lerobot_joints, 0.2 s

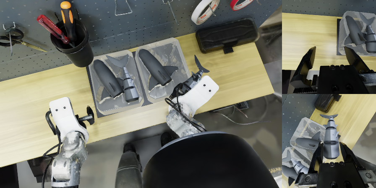R joints -18 -8 31 -3 55 -8 -77, 254 -125 123, 53 -41 -74, -78 -58 -23, 42. L joints -8 33 -3 -15 -46 44 23, 270 212 127, 67 5 -74, 6 -100 -2, 74. Camera 126 47 839, 21 -5 -98, -24 -97 0
{"right_j1.pos": -17.9, "right_j2.pos": -7.6, "right_j3.pos": 30.5, "right_j4.pos": -3.3, "right_j5.pos": 55.4, "right_j6.pos": -8.3, "right_j7.pos": -77.3, "right_grip.pos": 50, "left_j1.pos": -8.0, "left_j2.pos": 33.0, "left_j3.pos": -3.3, "left_j4.pos": -14.5, "left_j5.pos": -45.8, "left_j6.pos": 43.7, "left_j7.pos": 23.1, "left_grip.pos": 90}

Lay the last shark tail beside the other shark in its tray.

{"right_j1.pos": -21.6, "right_j2.pos": -19.6, "right_j3.pos": 31.1, "right_j4.pos": -7.3, "right_j5.pos": 63.4, "right_j6.pos": 4.6, "right_j7.pos": -67.8, "right_grip.pos": 0, "left_j1.pos": -8.0, "left_j2.pos": 33.0, "left_j3.pos": -3.3, "left_j4.pos": -14.5, "left_j5.pos": -45.8, "left_j6.pos": 43.7, "left_j7.pos": 23.1, "left_grip.pos": 91}
